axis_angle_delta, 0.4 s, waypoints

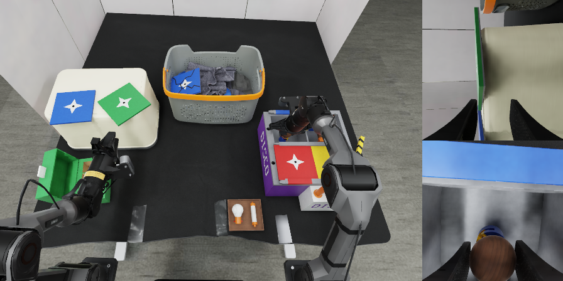R 472 -299 98, 22 1 -98, 7 -100 1, 37. L 372 281 203, 99 -8 -12, -12 1 -99, 28. Camera -4 -7 857, 50 -2 -87, 1 -100 2

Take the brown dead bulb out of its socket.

right position: -0.1 0.1 -0.1; rotation: -0.02 0.00 1.00 26.3; gripper: 2.7
left position: 0.0 0.0 0.0; gripper: 2.8
